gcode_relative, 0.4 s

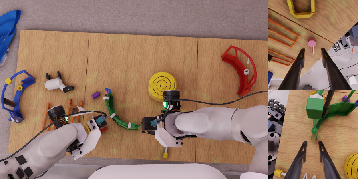R 217 -2 85, 0 72 -69, 100 0 1, 19. L 187 182 51, -4 6 -100, -89 -46 1, 28. Camera 141 26 1058, 18 0 -98, -3 -100 0

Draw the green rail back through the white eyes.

T1 G91 G1 X-0.5 Y0.6 Z5.7 A-1.0 B0.1 C0.0 S25.7
T2 G91 G1 X0.6 Y0.4 Z0.8 A0.0 B0.0 C0.0 S28.3
